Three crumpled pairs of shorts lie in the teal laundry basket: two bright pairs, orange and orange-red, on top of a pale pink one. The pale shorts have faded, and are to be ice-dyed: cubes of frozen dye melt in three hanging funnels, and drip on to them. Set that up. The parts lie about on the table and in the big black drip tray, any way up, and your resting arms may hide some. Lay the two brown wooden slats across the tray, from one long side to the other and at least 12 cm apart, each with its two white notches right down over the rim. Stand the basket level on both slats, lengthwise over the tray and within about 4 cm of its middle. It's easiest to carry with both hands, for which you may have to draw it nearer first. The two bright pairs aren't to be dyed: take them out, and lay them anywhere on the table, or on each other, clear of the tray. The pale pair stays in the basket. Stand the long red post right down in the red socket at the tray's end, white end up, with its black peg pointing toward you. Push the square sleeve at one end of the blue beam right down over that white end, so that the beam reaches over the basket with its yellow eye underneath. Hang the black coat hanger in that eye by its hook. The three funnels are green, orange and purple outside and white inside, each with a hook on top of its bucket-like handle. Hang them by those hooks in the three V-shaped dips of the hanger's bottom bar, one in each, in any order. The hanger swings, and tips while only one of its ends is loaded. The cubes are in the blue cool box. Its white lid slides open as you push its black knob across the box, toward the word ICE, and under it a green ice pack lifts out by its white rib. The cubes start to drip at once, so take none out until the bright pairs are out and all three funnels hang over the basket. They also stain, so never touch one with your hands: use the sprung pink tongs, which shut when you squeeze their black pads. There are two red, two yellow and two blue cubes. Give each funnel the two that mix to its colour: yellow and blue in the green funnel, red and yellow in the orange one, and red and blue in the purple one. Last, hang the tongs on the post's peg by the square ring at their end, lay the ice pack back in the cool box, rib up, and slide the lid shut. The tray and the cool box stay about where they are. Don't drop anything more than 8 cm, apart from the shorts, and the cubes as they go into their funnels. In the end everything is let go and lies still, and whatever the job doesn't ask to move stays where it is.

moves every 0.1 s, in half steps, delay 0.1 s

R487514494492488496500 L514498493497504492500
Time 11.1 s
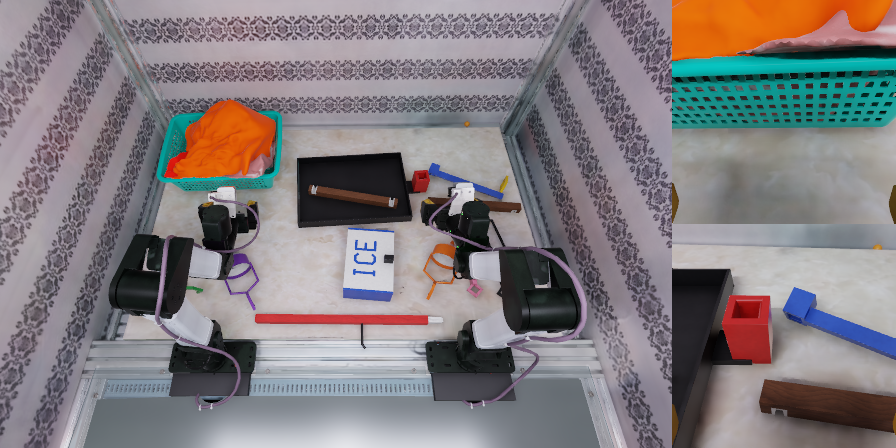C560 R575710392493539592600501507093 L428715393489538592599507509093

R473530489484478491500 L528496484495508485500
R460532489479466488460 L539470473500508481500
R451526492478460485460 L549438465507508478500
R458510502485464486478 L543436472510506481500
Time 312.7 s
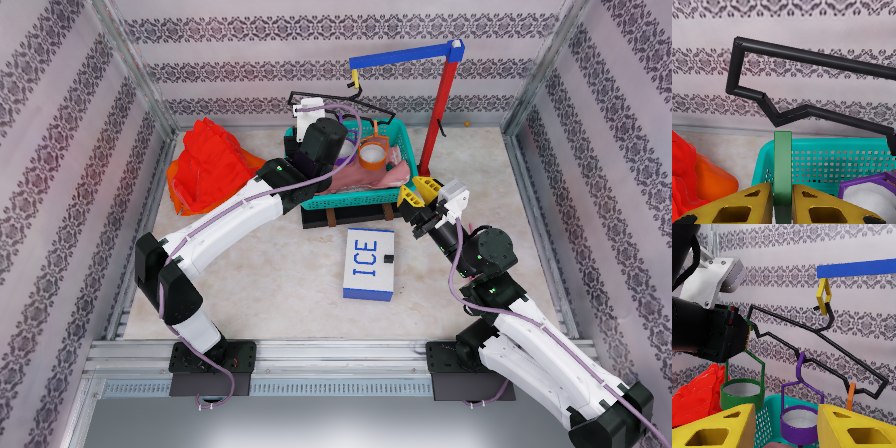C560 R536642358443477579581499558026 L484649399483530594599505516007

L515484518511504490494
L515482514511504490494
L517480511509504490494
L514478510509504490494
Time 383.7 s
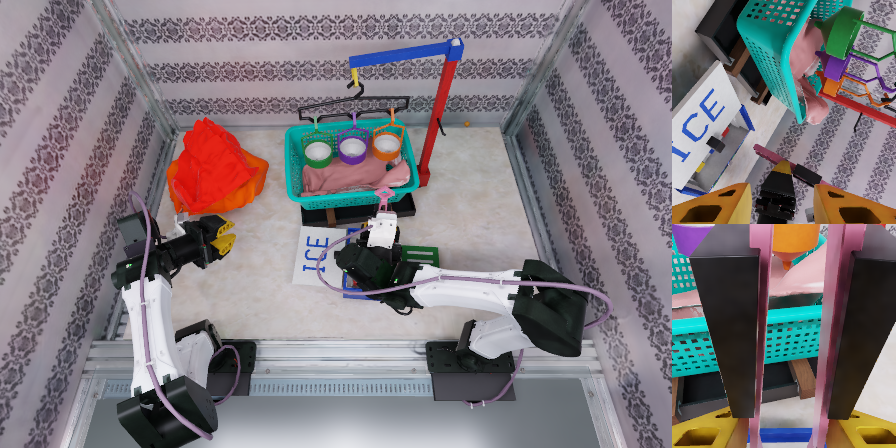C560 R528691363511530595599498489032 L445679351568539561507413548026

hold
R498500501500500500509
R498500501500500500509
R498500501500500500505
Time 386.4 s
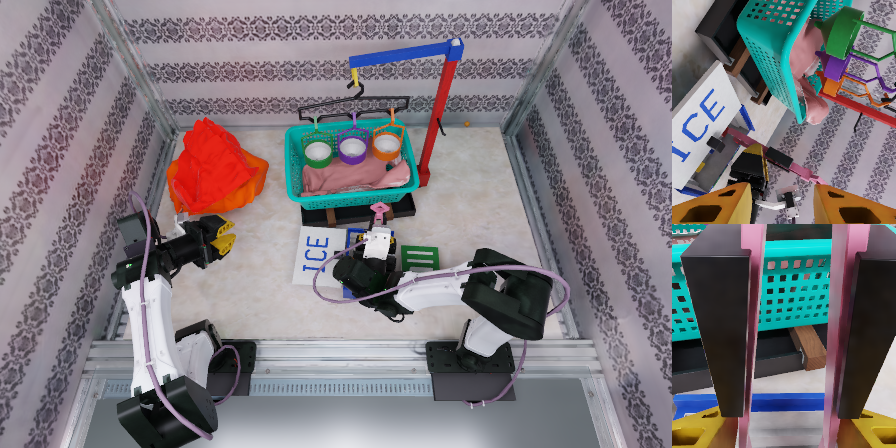C560 R527707364513529595599497488041 L445679351568539561507413548026

R509534495
R509532495
R509532495
R511536494
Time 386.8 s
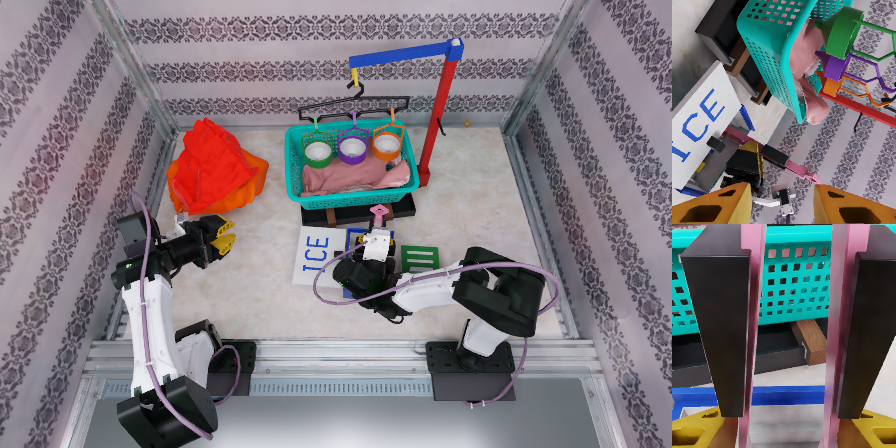C560 R527709364513529595599498488041 L445679351568539561507413548026

R513538493
R511530494
R511524494
R511520494
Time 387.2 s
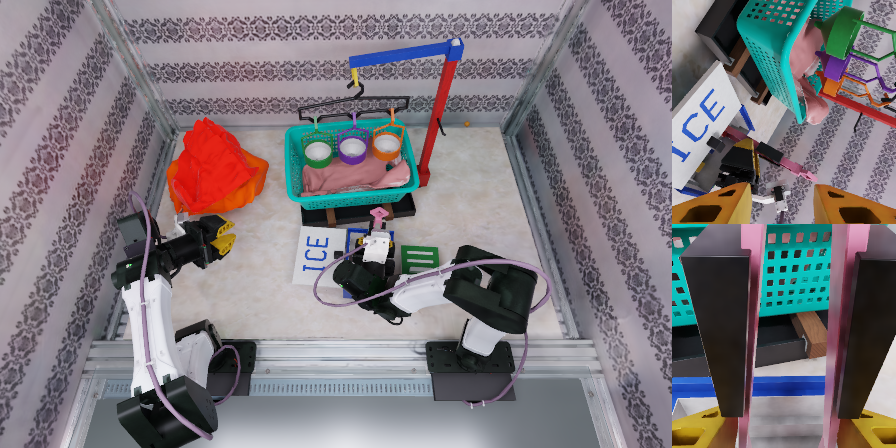C560 R527712364513529595599498488041 L445679351568539561507413548026

R511520494
R513520493
R513522493
R511518494
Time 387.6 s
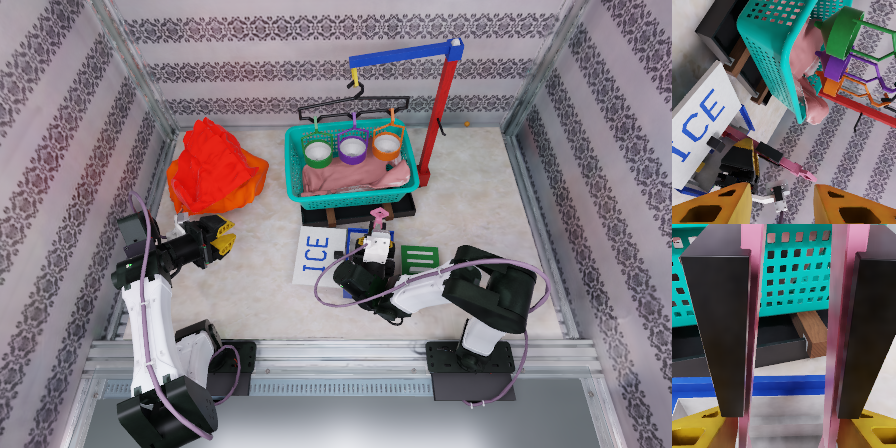C560 R527713364513529595599498487041 L445679351568539561507413548026

R505510496
hold
hold
hold
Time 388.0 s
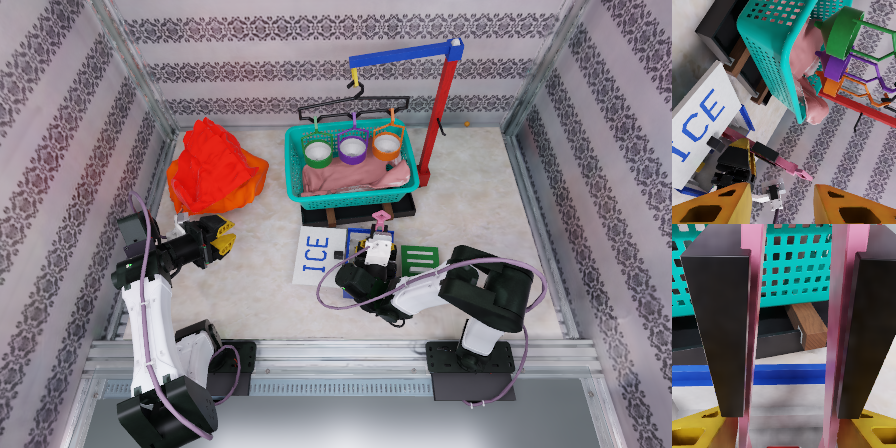C560 R528714363513529595599498487041 L445679351568539561507413548026

hold
hold
R500500500501502497487
R500500500501502497487
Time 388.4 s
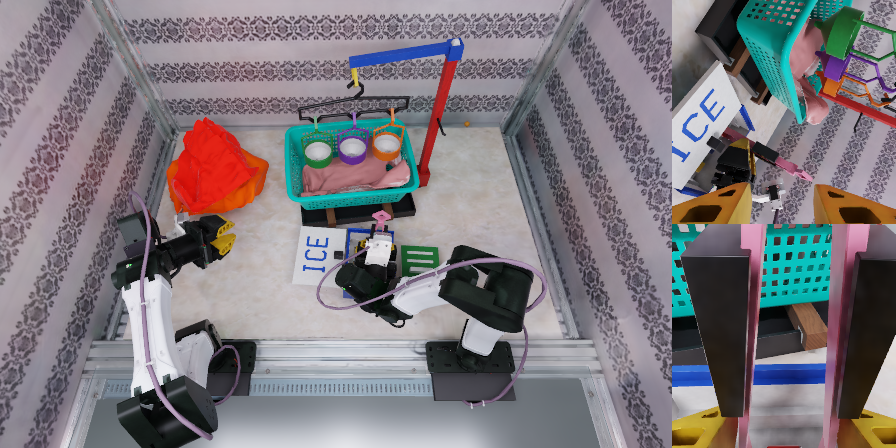C560 R528714363513529595599498487036 L445679351568539561507413548026

R500500500499500498492
hold
hold
hold
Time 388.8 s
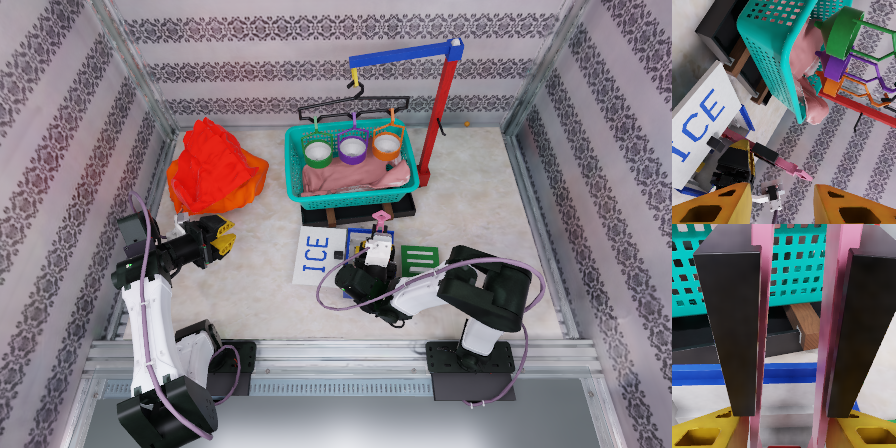C560 R528714363513529595599498487031 L445679351568539561507413548026

R498500501500500500507
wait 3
R500492500499500498500
R502486499
R501478497
R501472497
R501460497
R499450498
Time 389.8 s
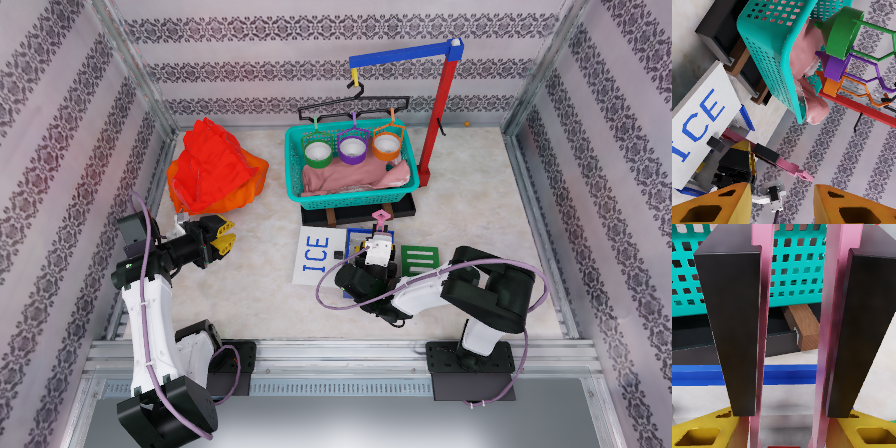C560 R529713363514529595599495487031 L445679351568539561507413548026

R496438501
R494434502
R496424499
R497418499
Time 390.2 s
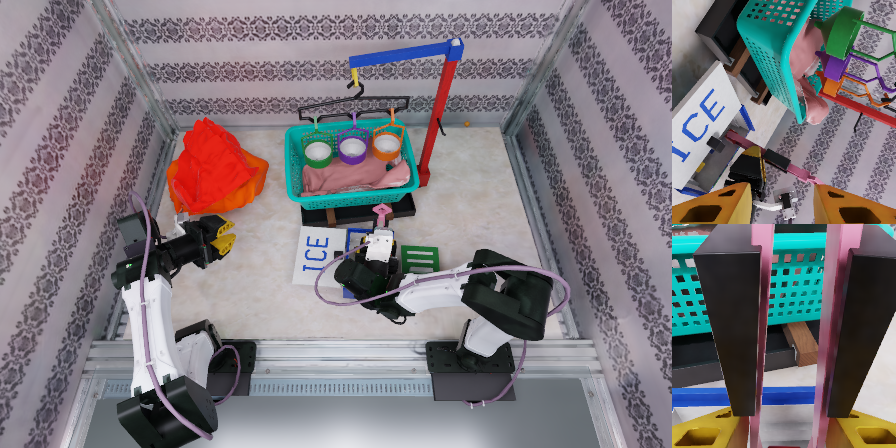C560 R528705363514529595599496487031 L445679351568539561507413548026

R499412498
R501412497
R503438497
R505464496
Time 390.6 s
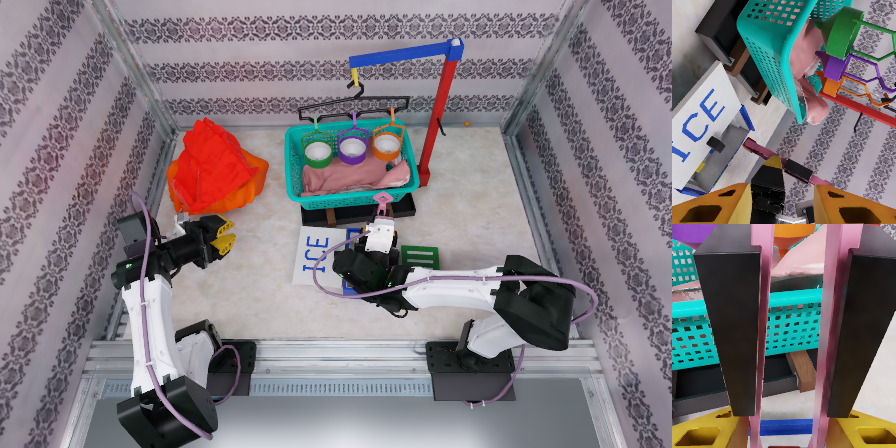C560 R527695363513529595599498487031 L445679351568539561507413548026

R505482496
R503484497
R499480498
R499480498
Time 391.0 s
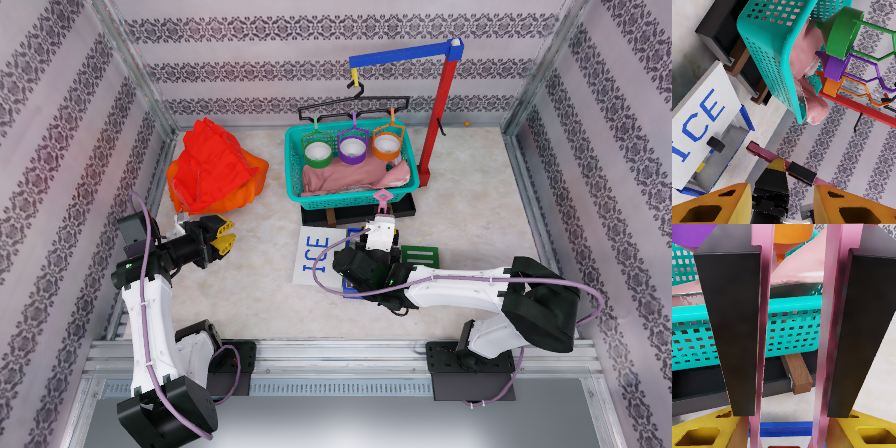C560 R528694363514530594599495487031 L445679351568539561507413548026

R497480499502500506500
R497482499502500506500
R496488499
hold
